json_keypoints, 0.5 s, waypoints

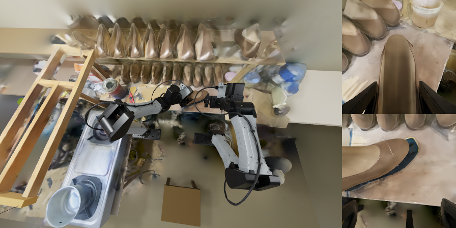R 227 -202 161, 54 15 -83, 9 -99 -11, 98. L 265 -60 117, 47 -75 -47, -83 -56 5, 49. Camera -63 12 718, 30 7 -95, 10 -99 -4
{"right": {"points": [161.4, -219.1, 259.8, 221.0, -143.5, 167.1, 232.1, -259.9, 153.9]}, "left": {"points": [208.5, 29.2, 173.6, 236.3, -79.4, 118.7, 293.4, -41.2, 115.2]}}

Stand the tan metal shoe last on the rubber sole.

{"right": {"points": [162.1, -219.5, 260.2, 221.1, -143.4, 167.5, 232.3, -260.0, 153.8]}, "left": {"points": [215.8, 11.6, 161.0, 264.1, -83.6, 104.5, 286.5, -68.5, 104.6]}}
